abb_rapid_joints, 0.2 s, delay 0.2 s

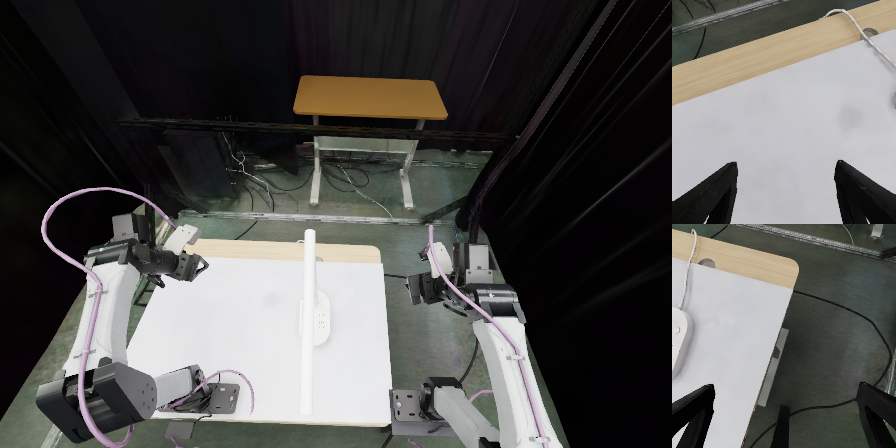R joints 1 58 66 -63 -12 -12, 252 -270 259, 55 21 -81, 31 -95 -4, 90. L joints 20 73 73 -65 23 34, 291 345 239, 49 -25 -83, -34 -94 7, 60. Camera -87 -34 904, 62 0 -78, 3 -100 3
T_ROB_R: MoveAbsJ [1.0,58.4,66.2,-63.1,-11.7,-12.3], vmax, fine, tool0;
T_ROB_R: g_MoveTo 89.6;
T_ROB_L: MoveAbsJ [20.0,73.5,72.6,-64.6,23.5,33.9], vmax, fine, tool0;
T_ROB_L: g_MoveTo 59.8;

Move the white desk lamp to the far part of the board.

T_ROB_R: MoveAbsJ [11.5,52.1,54.1,-49.6,-14.5,-9.7], vmax, fine, tool0;
T_ROB_L: MoveAbsJ [22.2,78.0,67.3,-58.0,36.1,49.3], vmax, fine, tool0;
T_ROB_L: g_MoveTo 46.9;
